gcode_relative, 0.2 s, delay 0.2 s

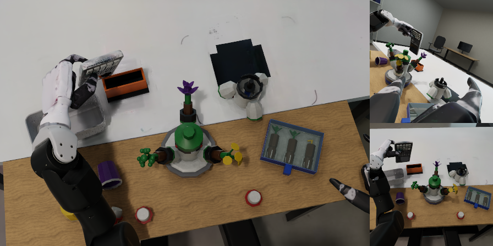R 341 -283 220, 67 74 5, 69 -65 33, 92, tips 1 72 171, 2 176 175, -12 94 122, -29 102 125, -46 105 121. L 613 196 230, 48 -65 -59, 88 32 36, 21, tips -2 108 157, -3 155 162, 11 110 106, 31 106 108, 49 108 108. Camera 181 63 1005, 34 -5 -94, -15 -99 0

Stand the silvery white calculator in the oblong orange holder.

T2 G91 G1 X16.2 Y-9.2 Z-8.3 A-4.5 B4.7 C-2.9 S0.0
